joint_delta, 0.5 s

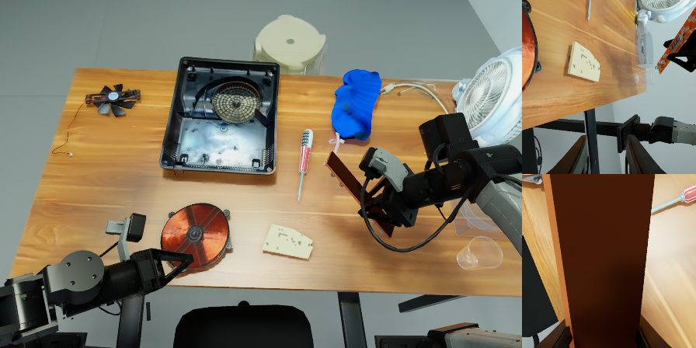R joints 11 82 69 -65 -32 -43, 260 -256 171, 7 56 -83, 86 -45 -23, 37. L joints -64 60 25 12 0 -76, 150 87 161, 40 -83 -39, -5 -44 89, 25. Camera -1 -29 818, 45 -3 -89, 1 -100 4

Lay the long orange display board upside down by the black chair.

R523540472476732560463 L412445451370315266501
